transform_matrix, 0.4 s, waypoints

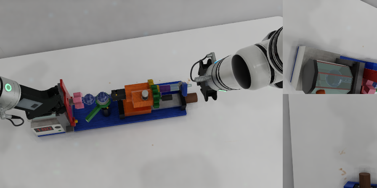R 445 -137 143, 43 0 -90, -90 0 -43, 0. L 422 187 150, 13 -47 -87, 23 -84 49, 0. Camera 110 55 785, 45 -7 -89, -15 -99 0
right matrix: 0.005 -0.904 0.428 0.445 -1.000 -0.003 0.005 -0.137 -0.003 -0.428 -0.904 0.143; gripper: 0.000
left matrix: 0.963 0.234 0.133 0.422 0.269 -0.841 -0.470 0.187 0.002 0.489 -0.872 0.150; gripper: 0.000

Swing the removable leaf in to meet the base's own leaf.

right matrix: 0.006 -0.904 0.428 0.445 -1.000 -0.004 0.005 -0.136 -0.003 -0.428 -0.904 0.143
left matrix: 0.963 0.233 0.133 0.411 0.268 -0.835 -0.481 0.196 -0.001 0.499 -0.866 0.169
